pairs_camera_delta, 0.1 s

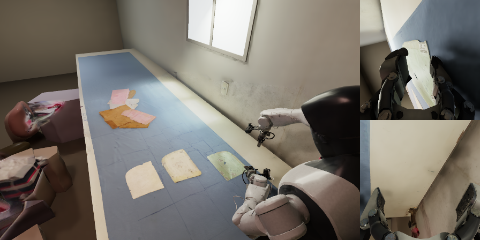R 615 159 1404, 17 69 70, 62 -63 47, 119. L 489 363 1362, 6 -12 99, -3 99 12, 32. Camera 1077, 0 -83 -55

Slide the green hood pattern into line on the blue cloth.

R: position x=+0 y=+0 z=+0 grip=+1 | L: position x=-1 y=-4 z=-8 rotation rx=+0.0 ry=-0.1 rz=-0.8 grip=+2
